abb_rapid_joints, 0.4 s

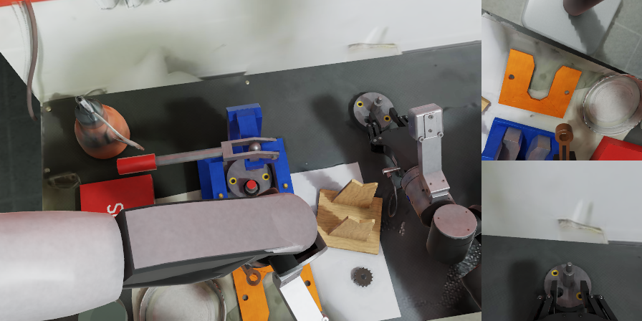R joints -1 46 -19 -101 48 15 -18, 547 -294 49, 92 7 -37, 8 -100 0, 30. L joints -117 8 119 -106 -22 21 -68, 332 -1 116, 15 15 -98, -41 91 7, 13. Camera 170 21 918, 36 -6 -93, -15 -99 0
T_ROB_R: MoveAbsJ [-0.8,45.7,-18.7,-100.8,47.7,14.7,-17.8], vmax, fine, tool0;
T_ROB_R: g_MoveTo 29.8;
T_ROB_L: MoveAbsJ [-117.2,7.7,118.6,-105.6,-21.8,21.0,-68.1], vmax, fine, tool0;
T_ROB_L: g_MoveTo 12.7;

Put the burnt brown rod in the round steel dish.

T_ROB_R: g_MoveTo 30.1;
T_ROB_L: MoveAbsJ [-114.3,16.1,123.8,-122.6,-30.4,48.8,-56.8], vmax, fine, tool0;
T_ROB_L: g_MoveTo 0.4;
